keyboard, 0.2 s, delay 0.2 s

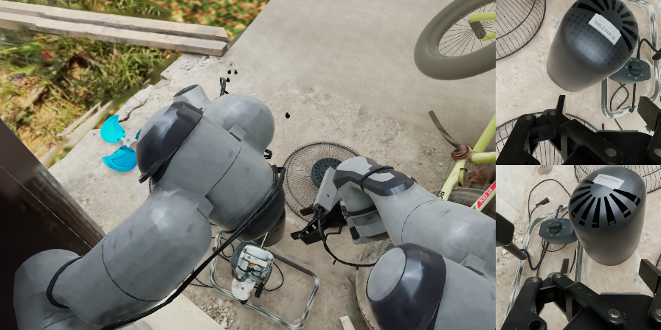R 135 1013 394, -70 72 4, 36 30 88, 86. L -32 1009 477, 35 83 -43, -41 -27 -87, 88. Camera 1141, 0 87 50, 100 0 0

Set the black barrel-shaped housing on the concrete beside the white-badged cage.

R> x1
